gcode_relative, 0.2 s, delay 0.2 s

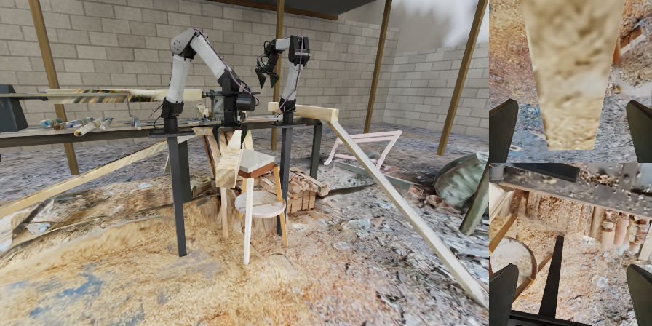R 268 -330 219, 51 12 -85, 24 -97 1, 87. L -259 132 -19, 6 -2 -100, -44 -90 -1, 87. Camera -1135 464 214, 86 -39 -31, -41 -91 1

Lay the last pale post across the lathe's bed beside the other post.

T1 G91 G1 X-19.2 Y49.8 Z-7.8 A0.0 B1.5 C-0.8 S87.0
